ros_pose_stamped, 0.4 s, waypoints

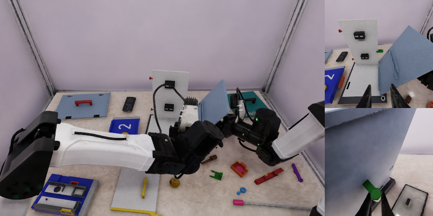R 392 -189 137, 73 68 -10, 61 -71 -34, 14. L 284 -72 211, 95 -14 -26, -15 -99 0, 30. Camera -174 19 664, 76 -2 -65, -2 -100 0
right_pose: {position: {x: 0.3918, y: -0.1890, z: 0.1373}, orientation: {x: -0.728, y: -0.147, z: -0.569, w: 0.351}}
right_gripper: {position: 0.0137}
left_pose: {position: {x: 0.2837, y: -0.0716, z: 0.2112}, orientation: {x: 0.792, y: -0.057, z: 0.606, w: 0.046}}
left_gripper: {position: 0.0300}

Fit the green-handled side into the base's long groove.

right_pose: {position: {x: 0.3958, y: -0.1605, z: 0.1509}, orientation: {x: -0.786, y: -0.204, z: -0.525, w: 0.254}}
right_gripper: {position: 0.0000}
left_gripper: {position: 0.0297}
